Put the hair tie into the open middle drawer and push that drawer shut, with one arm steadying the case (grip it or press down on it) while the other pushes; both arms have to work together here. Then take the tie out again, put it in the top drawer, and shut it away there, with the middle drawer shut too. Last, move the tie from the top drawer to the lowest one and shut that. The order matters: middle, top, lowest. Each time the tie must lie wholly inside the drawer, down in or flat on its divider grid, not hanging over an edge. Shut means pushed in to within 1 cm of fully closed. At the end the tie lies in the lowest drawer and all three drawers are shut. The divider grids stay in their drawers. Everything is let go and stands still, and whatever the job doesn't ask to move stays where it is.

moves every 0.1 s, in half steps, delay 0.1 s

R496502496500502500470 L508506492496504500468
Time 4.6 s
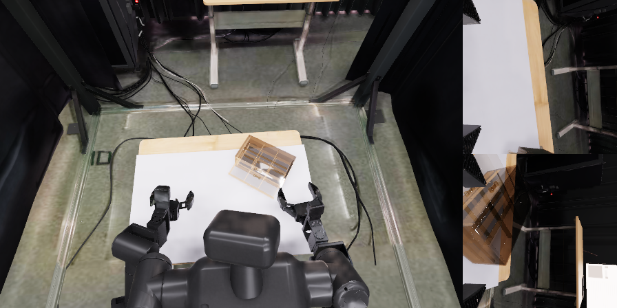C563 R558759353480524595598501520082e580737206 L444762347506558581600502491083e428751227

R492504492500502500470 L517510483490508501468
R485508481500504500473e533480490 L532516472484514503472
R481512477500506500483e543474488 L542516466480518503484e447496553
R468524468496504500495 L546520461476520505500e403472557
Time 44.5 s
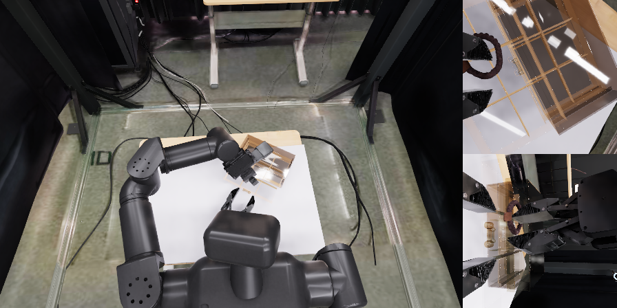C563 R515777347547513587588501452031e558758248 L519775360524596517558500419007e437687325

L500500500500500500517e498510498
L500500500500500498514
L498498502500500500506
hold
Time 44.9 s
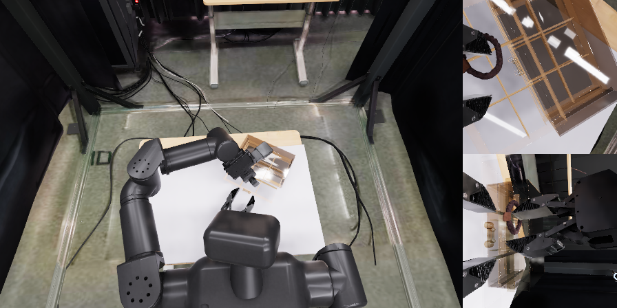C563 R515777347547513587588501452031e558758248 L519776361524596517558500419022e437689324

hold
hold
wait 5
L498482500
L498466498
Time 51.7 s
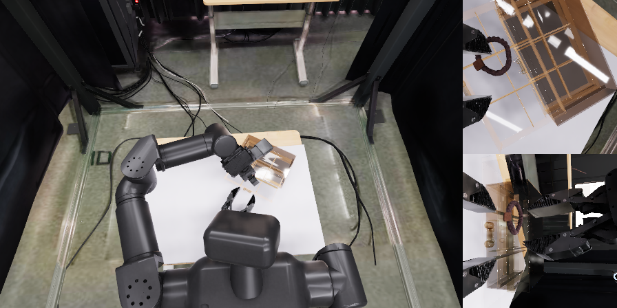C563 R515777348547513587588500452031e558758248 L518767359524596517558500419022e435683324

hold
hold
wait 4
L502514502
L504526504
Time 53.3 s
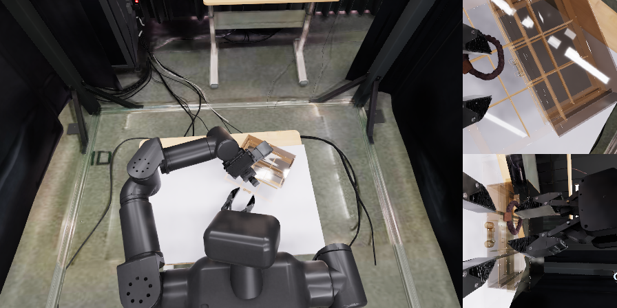C563 R515777348547513587588500452031e558758248 L519775361524596517558500419022e437688325

L502506498500500500478
L502502498500500498478e498510498
L502502496500502498486
L502502496498502500495
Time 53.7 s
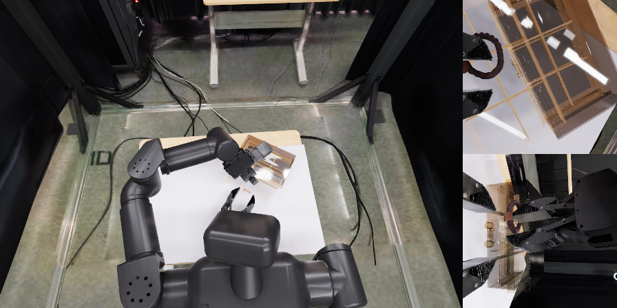C563 R515777348547513587588500452031e558758248 L519776361524595518558500419007e437689324

L502502496498500500495
L500502496500500500495
hold
hold
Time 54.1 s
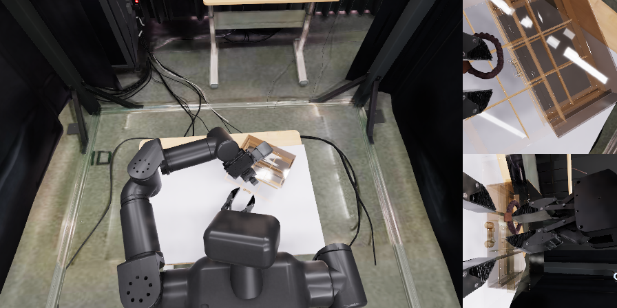C563 R515777348547513587588500452031e558758248 L519776361524595517558500419007e437689324

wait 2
L498484498
L498468496
L479454515
L460448532
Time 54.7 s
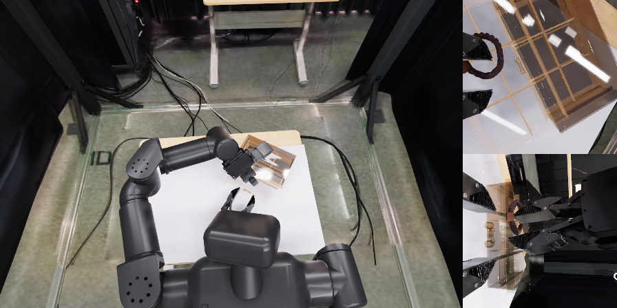C563 R515777348547513587588500452031e558758248 L518772360524596515557499418007e435687324

L460458534
R505500512 L460472538
R513500525 L450482543
R514500529 L447484545
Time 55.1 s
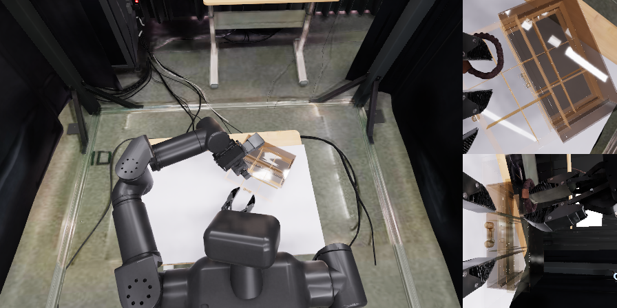C563 R516777350547513587588501452031e558758249 L508767366524596516557499418007e430683323

R520502539 L460486538
R527502550 L466486532
R531502556e505502518 L479488523
R531504556e505502520 L493490512
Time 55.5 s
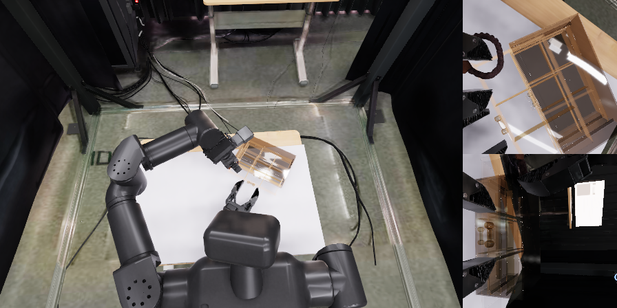C563 R520777357547512587588501452031e559758252 L502766371524596516558499418007e427682322

R531504554 L502494506
R531504554 L502494506
R527504548 L502494506
R526502543 L502492506e502484500
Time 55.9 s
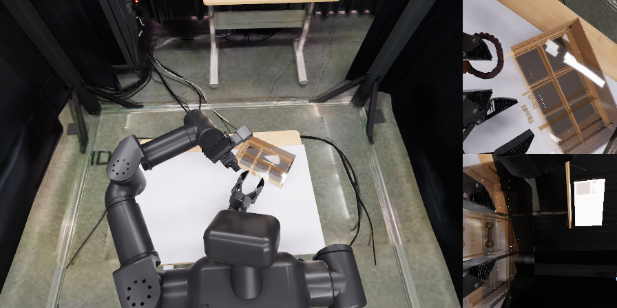C563 R526776369547512587588501452031e561758257 L501766371524596516558499418007e427682322

R517504525498500498521 L502494506e502484500
R508504508498500498521e509500515
R502504502498500498519e507500510
R498500502500500498510
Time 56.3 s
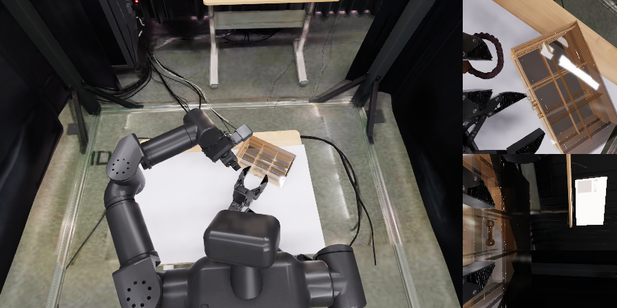C563 R529777372548513587588500452045e562758260 L501765372524595517558500419007e427680322

hold
hold
hold
hold
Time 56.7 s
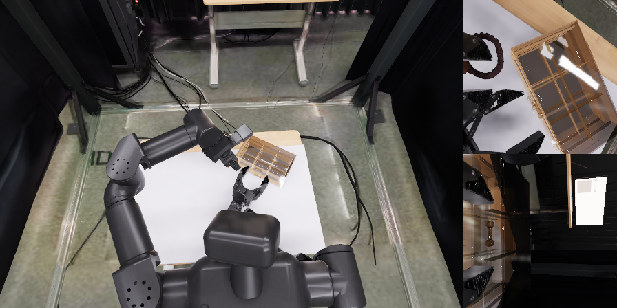C563 R528777372548513587588500452051e562758260 L501765372524595517558500419007e427680322

R496518496496500502500
R495534490492500504500
R497554490488500507500
R500570494485500509500
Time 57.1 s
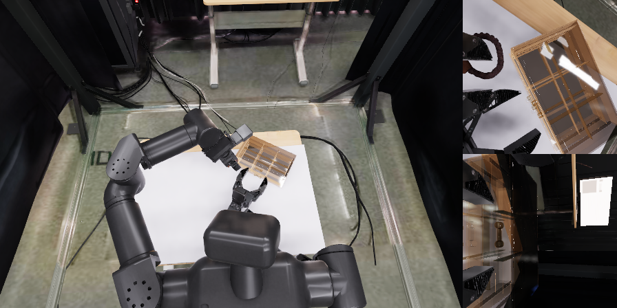C563 R527783371547518586588500452051e561758260 L501765372524595517558500419007e427680322

R504554498490500505500e505500510
R508540504492502504500e511500519
R509532515494500502500
R506518508
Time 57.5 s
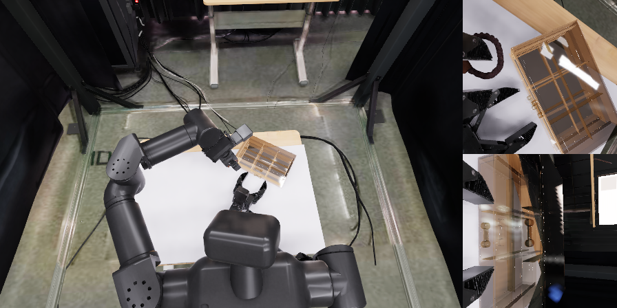C563 R528793372546526585588500452051e562758261 L501765372524595517558500419007e427680322

R506506502
R502500500500502500460
R502500500500502500460
R502500500500500500460
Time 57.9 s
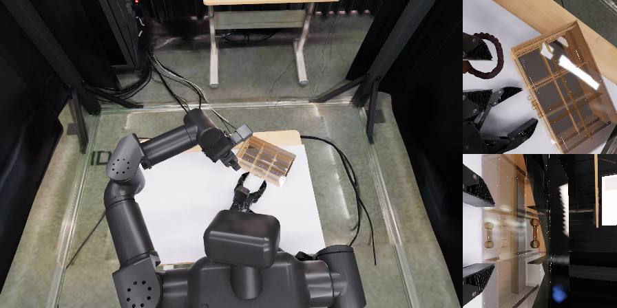C563 R528794372546527585588500452038e562758262 L501765372524595517558500419007e427680322

R502498502500500500470
R502498502500500500469
R502500500500500500469
R493504486
R486508471
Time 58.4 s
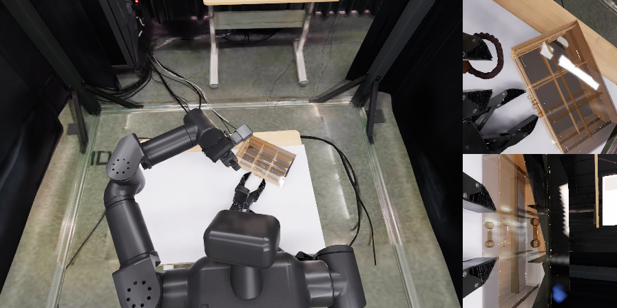C563 R528794372546527585588500452031e561758261 L501765372524595517558500419007e427680322

R475508453 L509504490
R467506444 L519510483
R465506442 L538520468
R467506444 L548528461
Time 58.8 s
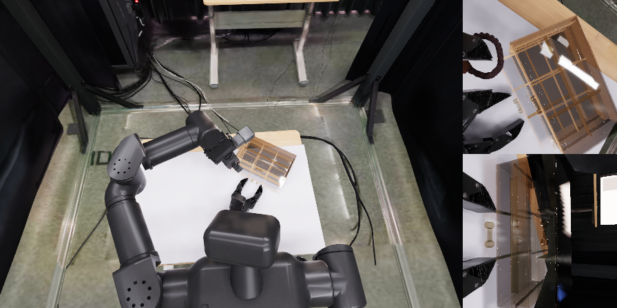C563 R524794363547526585588500452031e560758258 L504766370524595518558500419007e428681322

R478506463 L534522468
R480506465 L530530472
R478506463 L531536476
R476506461 L534540466
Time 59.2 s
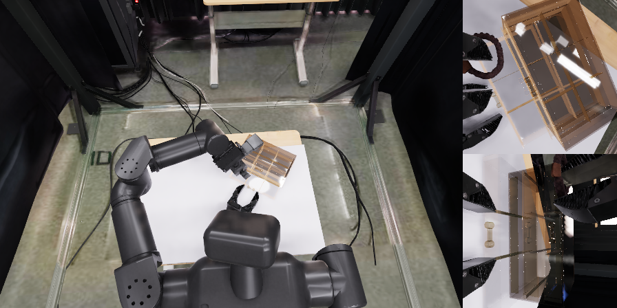C563 R520794356547526585588500452031e559758254 L512771365524595518558500419007e431684323

R485506477 L517524483
R489506483 L509522490
R489504483 L508526494
R487504481 L507530490
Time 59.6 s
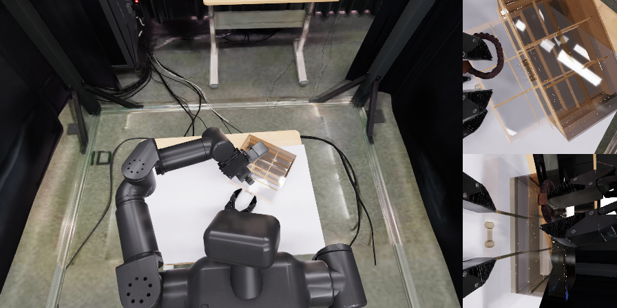C563 R518794352547526585588500452031e558758252 L516776361525595517558500418007e433688324

R489504485 L506524494
R491504487 L504518496
R493504490 L504516496
R493504490 L500516498
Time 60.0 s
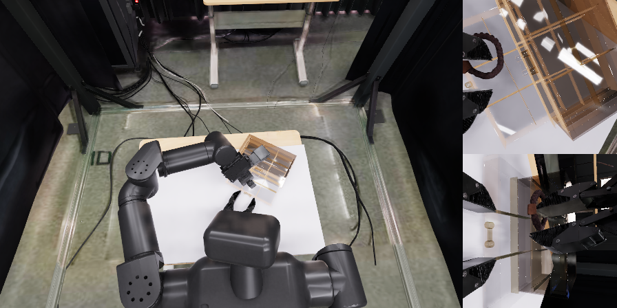C563 R516794350547526585588500452031e558758252 L517780359525595517558500418007e435691324

R493504490 L502516498
R493504490 L502514498
R492504492 L502510498
R494504494 L500506502
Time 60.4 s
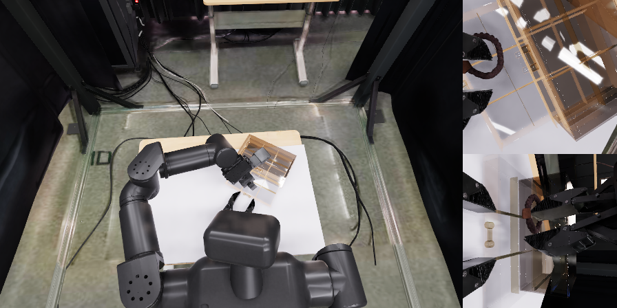C563 R516794348547526585588500452031e557758251 L518783359525595517558500418007e435692324

R496504496 L498504502e502512498
R496504496 L498502502e500512498
R496504496
R496504496 L498500504
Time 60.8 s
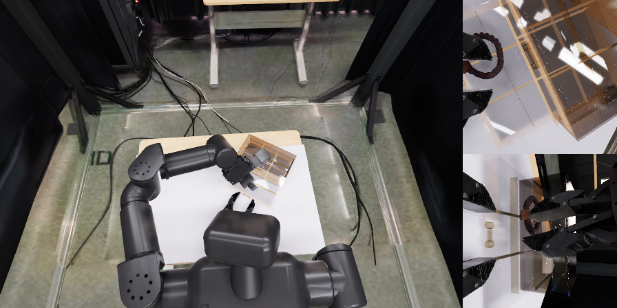C563 R515794348547526585588500452031e557758251 L518784358524595517558500418007e435694324

R498504498 L498500504
R498504498
hold
hold
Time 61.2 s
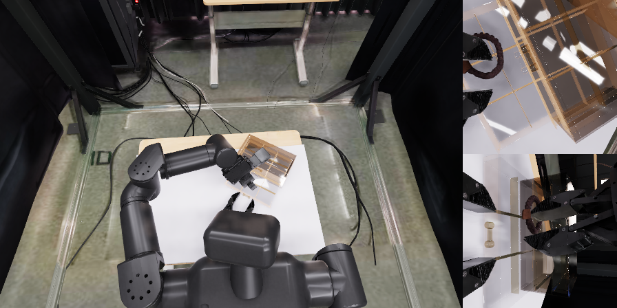C563 R515794348546526585588500452031e557758251 L518783359524595517558500418007e435694324

hold
L502514504
L504526506
L506528502
L504524500
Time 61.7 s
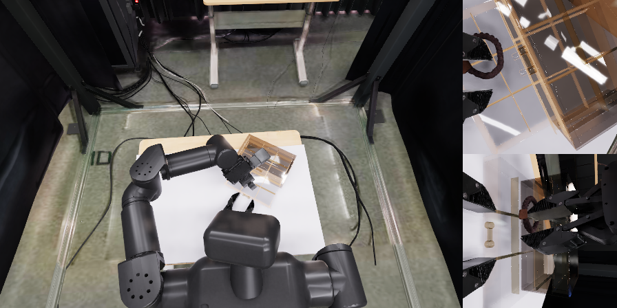C563 R515794348546526585588500452031e557758251 L518786360524595517558500419007e436695324

L504520502
L504518500
L504516500
L504514500
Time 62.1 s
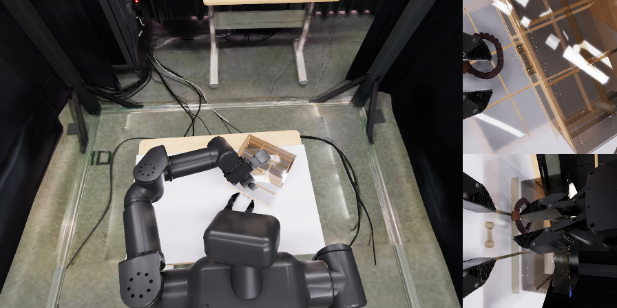C563 R515794348546527585588500452031e557758251 L519790360524595517558500419007e437697323

L502514502
L502512500
L502506498500500500517e504512498
L502502498500500500517e502510498
